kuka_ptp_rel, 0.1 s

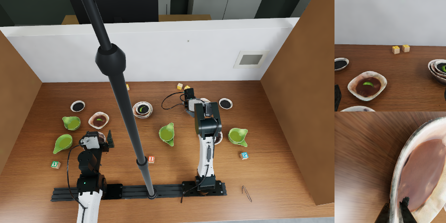R joints 4 126 78 -17 30 -43, 484 -296 25, 41 -47 -78, 50 -60 62, 7. L joints 2 0 1 -5 1 -1, 242 255 191, 100 3 -8, 3 -100 2, 101. Camera -175 -49 995, 55 -4 -83, -4 -100 2

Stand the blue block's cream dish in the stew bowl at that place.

R: PTP_REL {A1 -0.02, A2 -1.79, A3 0.32, A4 -0.99, A5 -0.11, A6 0.05}
R: GRIP(0.0)
